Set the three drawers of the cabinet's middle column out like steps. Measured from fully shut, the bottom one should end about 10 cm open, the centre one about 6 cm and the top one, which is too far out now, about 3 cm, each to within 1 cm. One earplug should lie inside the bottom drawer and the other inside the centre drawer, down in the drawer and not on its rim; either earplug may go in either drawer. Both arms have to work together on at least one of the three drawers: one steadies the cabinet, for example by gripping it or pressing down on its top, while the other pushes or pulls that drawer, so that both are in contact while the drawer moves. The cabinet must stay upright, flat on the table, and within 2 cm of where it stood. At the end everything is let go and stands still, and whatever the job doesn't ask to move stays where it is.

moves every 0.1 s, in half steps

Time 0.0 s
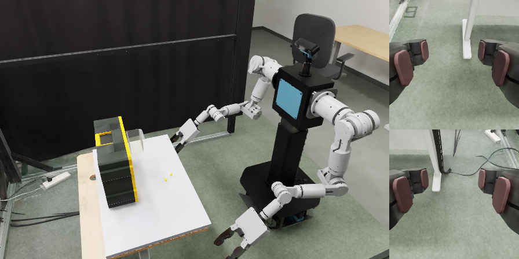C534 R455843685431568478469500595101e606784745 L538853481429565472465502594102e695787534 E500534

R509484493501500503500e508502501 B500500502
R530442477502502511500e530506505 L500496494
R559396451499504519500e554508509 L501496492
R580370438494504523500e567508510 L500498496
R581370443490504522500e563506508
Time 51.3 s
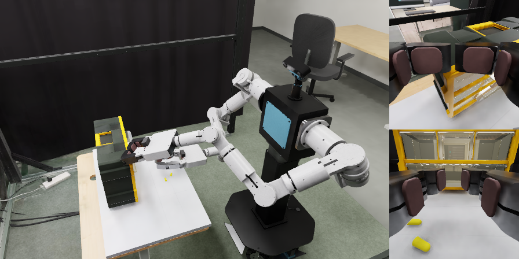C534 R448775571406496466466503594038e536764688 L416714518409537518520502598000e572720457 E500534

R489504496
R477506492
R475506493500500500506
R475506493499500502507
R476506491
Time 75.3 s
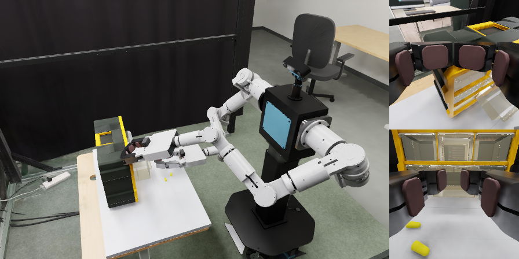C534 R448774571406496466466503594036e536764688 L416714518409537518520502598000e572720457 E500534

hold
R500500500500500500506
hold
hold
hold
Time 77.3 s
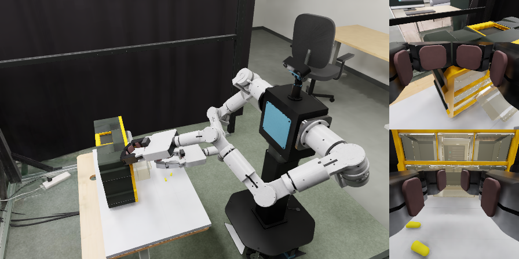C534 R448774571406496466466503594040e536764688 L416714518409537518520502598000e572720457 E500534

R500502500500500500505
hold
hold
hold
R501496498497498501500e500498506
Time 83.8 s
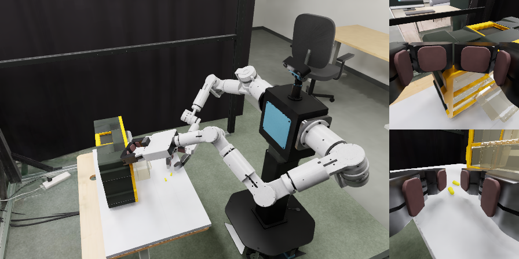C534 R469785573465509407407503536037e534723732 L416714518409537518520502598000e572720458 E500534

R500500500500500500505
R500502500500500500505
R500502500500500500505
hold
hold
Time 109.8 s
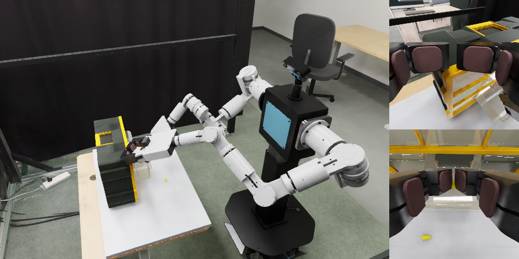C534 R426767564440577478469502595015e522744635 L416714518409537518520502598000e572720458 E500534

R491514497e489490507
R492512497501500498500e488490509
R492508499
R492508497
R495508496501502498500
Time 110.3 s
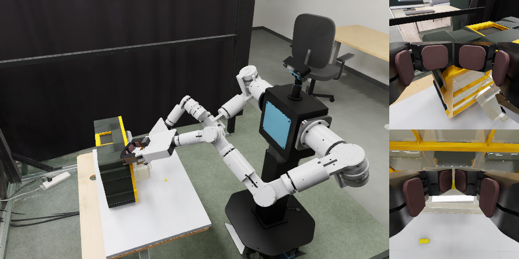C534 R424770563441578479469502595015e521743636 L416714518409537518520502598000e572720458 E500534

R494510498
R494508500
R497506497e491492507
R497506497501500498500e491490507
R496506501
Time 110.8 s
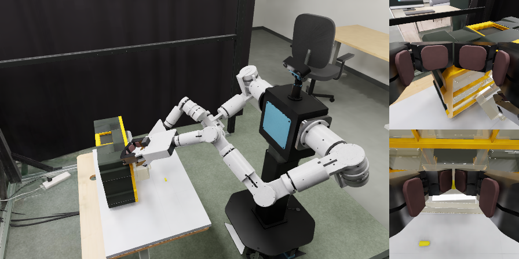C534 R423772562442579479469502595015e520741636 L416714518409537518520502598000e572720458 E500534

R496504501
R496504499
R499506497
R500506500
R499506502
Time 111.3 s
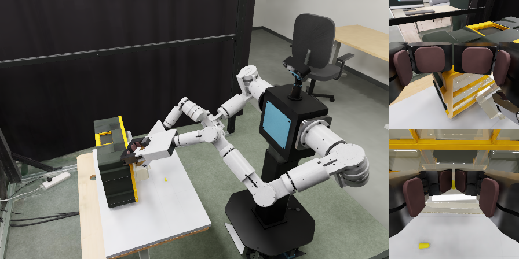C534 R423773562442579479469502595015e520741636 L416714518409537518520502598000e572720458 E500534

R500506500
R500506500
R500506500
R498504499
R498506499e495496507
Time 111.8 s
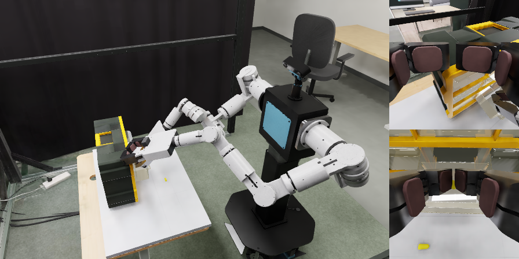C534 R423774562442579479469502595015e520742637 L416714518409537518520502598000e572720458 E500534

R500506500
hold
hold
hold
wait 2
R499500502501500498523
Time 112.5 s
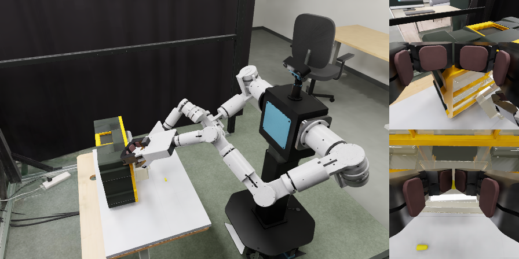C534 R423775562442579479469502595023e520742638 L416714518409537518520502598000e572720458 E500534

R499500502501500498523
R500500500500500500506
hold
hold
R500502500500500500506
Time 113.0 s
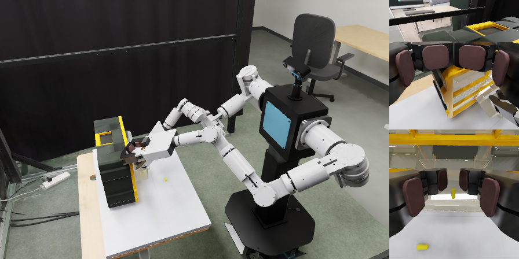C534 R423775562442579479469502595036e520741638 L416714518409537518520502598000e572720458 E500534

R500500500500500500507
hold
hold
hold
R500500500500500500507
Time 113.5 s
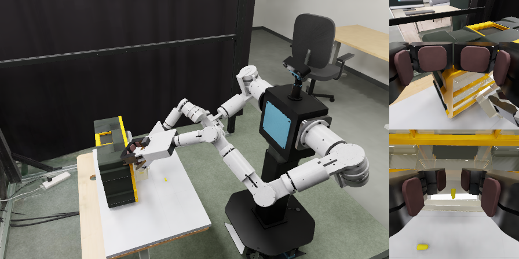C534 R423775562442579479469502595039e520741638 L416714518409537518520502598000e572720458 E500534

hold
hold
hold
R500502500500500500505
R500502500500500500507
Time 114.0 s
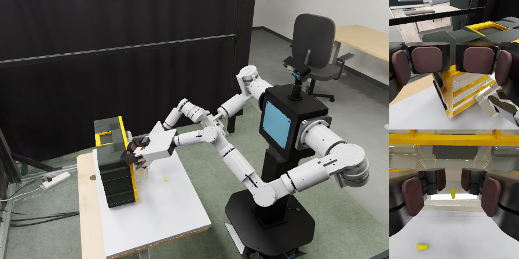C534 R423775562442579479469502595039e520741638 L416714518409537518520502598000e572720458 E500534

hold
hold
hold
R500500500500500500507
R500500500500500500505
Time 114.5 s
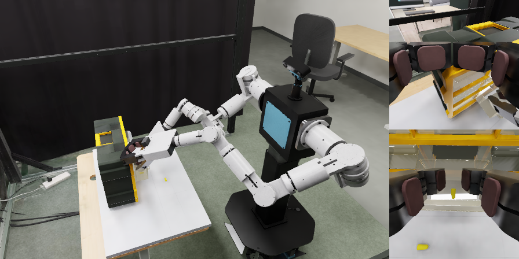C534 R423775562442579479469502595039e520741638 L416714518409537518520502598000e572720458 E500534

hold
hold
R500500500500500500505
R500500500500500500507
hold
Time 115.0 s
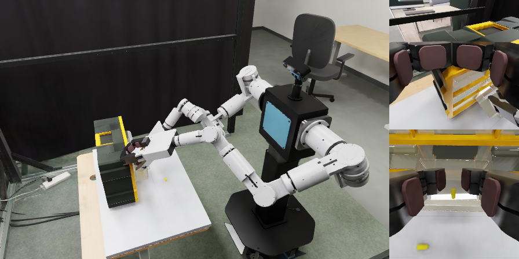C534 R423775562442579479469502595036e520741638 L416714518409537518520502598000e572720458 E500534

hold
hold
R500500500500500500508
hold
hold
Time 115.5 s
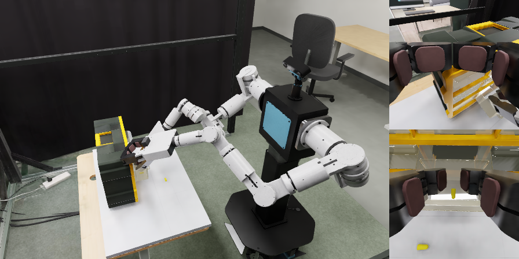C534 R423775562442579479469502595033e520741638 L416714518409537518520502598000e572720458 E500534

hold
R500500500500500500506
R500500500500500500505
hold
hold
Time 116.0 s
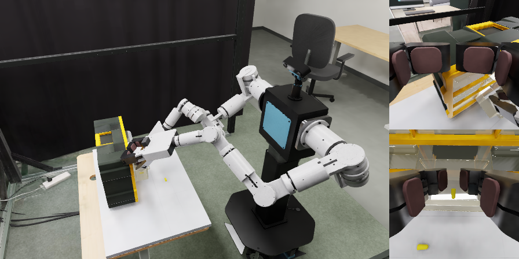C534 R423775562442579479469502595031e520741638 L416714518409537518520502598000e572720458 E500534

hold
R500500500500500500507
R500500500500500500506
hold
hold
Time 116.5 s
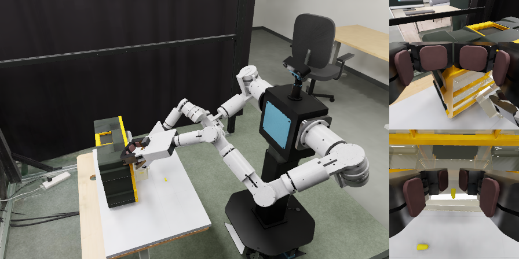C534 R423775562442579479469502595031e520741638 L416714518409537518520502598000e572720458 E500534

R500500500500500500505
R500502500500498500507
hold
R500488500
R503476499
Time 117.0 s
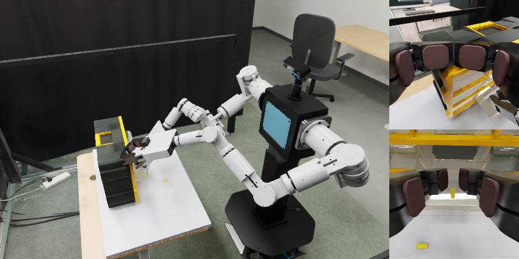C534 R423774562442579480469502595034e519741638 L416714518409537518520502598000e572720458 E500534

R500482500500500500507
R506486502499500502500
R516482503
R518476504499500504500
R515478505498500506505
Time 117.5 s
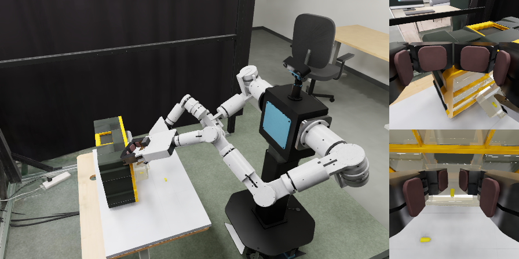C534 R425767563440577479469502595035e519740637 L416714518409537518520502598000e572720458 E500534

R516482503499498504507
R515484505499498504500
R516480503
R517482506499500504500
R517480506499500504507
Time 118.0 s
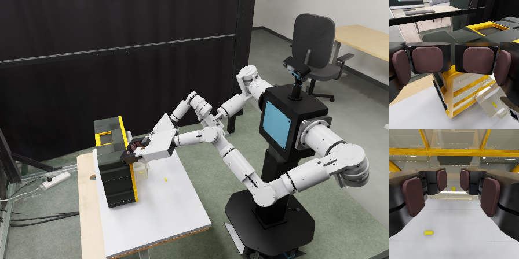C534 R430762565438575478469502595038e520742638 L416714518409537518520502598000e572720458 E500534

R515482505499500504505
R506490500
hold
hold
R500500500500498500508
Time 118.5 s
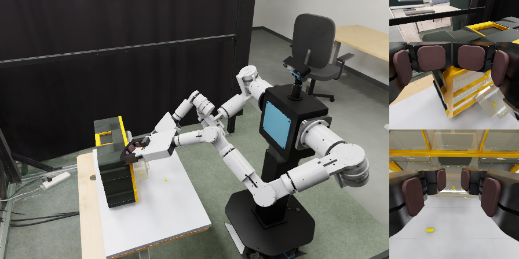C534 R431760565437574477469502595039e520742638 L416714518409537518520502598000e572720458 E500534

hold
hold
hold
R500500500500500500506
R500500500500500500507
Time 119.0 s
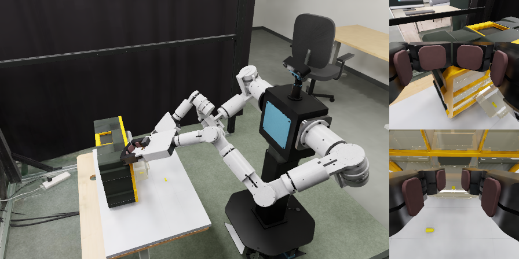C534 R431760565437574477469502595039e520743638 L416714518409537518520502598000e572720458 E500534

hold
hold
hold
R500502500500500500509
hold
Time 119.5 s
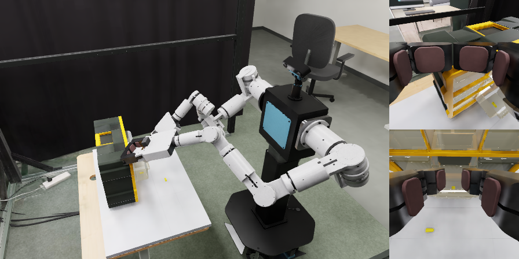C534 R431760565437574478469502595037e520743638 L416714518409537518520502598000e572720458 E500534

hold
hold
R500500500500500500507
hold
hold
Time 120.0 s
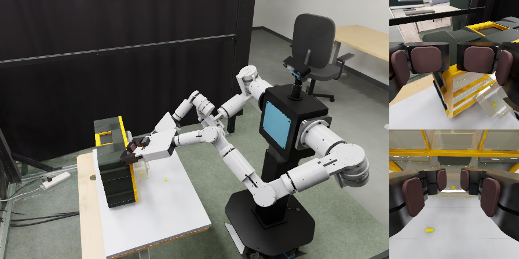C534 R431760565437574478469502595033e520743638 L416714518409537518520502598000e572720458 E500534

hold
R500500500500500500505
R500500500500500500507
hold
hold
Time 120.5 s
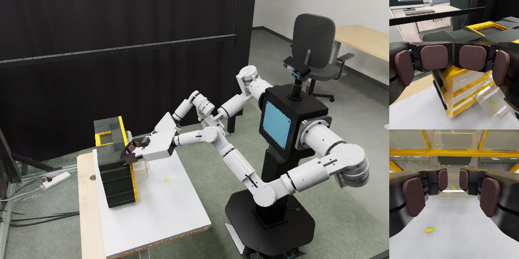C534 R431760565437574478469502595031e520743638 L416714518409537518520502598000e572720458 E500534

hold
R500500500500500500508
hold
hold
hold
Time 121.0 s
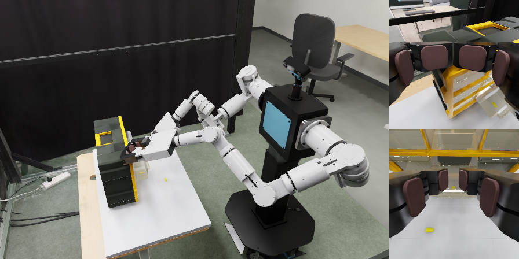C534 R431760565437574478469502595033e520743638 L416714518409537518520502598000e572720458 E500534

R501500498500500500507
R500502500500500500506
hold
hold
hold
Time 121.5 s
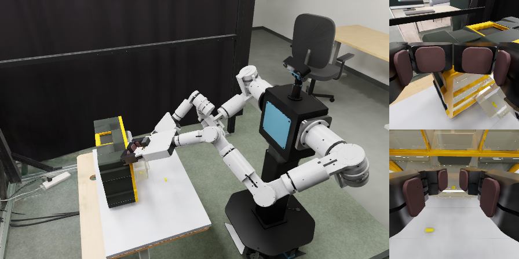C534 R431760565437574477469502595036e520743638 L416714518409537518520502598000e572720458 E500534

R500500500500500500506
hold
hold
hold
R500500500501500498508
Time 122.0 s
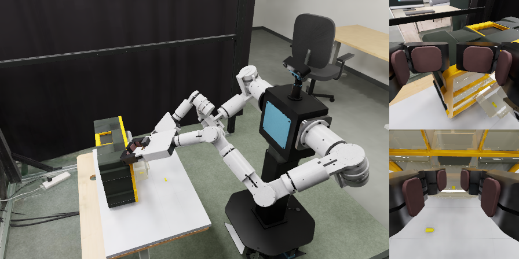C534 R431761565437574478469502595038e520743638 L416714518409537518520502598000e572720458 E500534

R500500500500500500505
hold
hold
R500500500501500498505
R500500500500500500507
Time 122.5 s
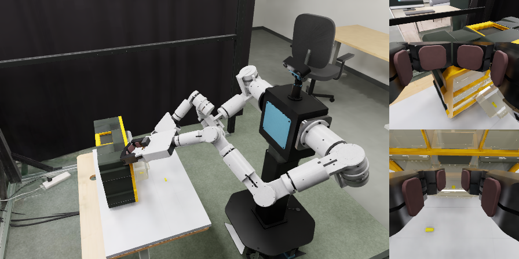C534 R431761565437574477469502595040e520742638 L416714518409537518520502598000e572720458 E500534

hold
hold
hold
R500500500500500500507
hold
